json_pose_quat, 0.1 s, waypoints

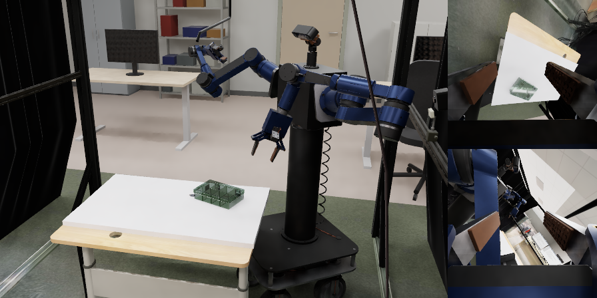R 194 -516 580, 2 100 7, 61 -6 79, 66. L 341 340 311, 35 -9 -93, 90 -24 37, 70. Camera 980 1676 882, -32 -88 -34, -94 34 0
{"right": {"position": [0.194, -0.516, 0.580], "rotation": [0.232, -0.227, -0.644, -0.693], "gripper": 0.066}, "left": {"position": [0.341, 0.340, 0.311], "rotation": [0.147, 0.778, 0.600, 0.114], "gripper": 0.070}}

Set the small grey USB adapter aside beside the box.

{"right": {"position": [0.190, -0.521, 0.581], "rotation": [0.244, -0.180, -0.640, -0.706], "gripper": 0.067}, "left": {"position": [0.338, 0.328, 0.301], "rotation": [0.148, 0.779, 0.599, 0.112], "gripper": 0.069}}
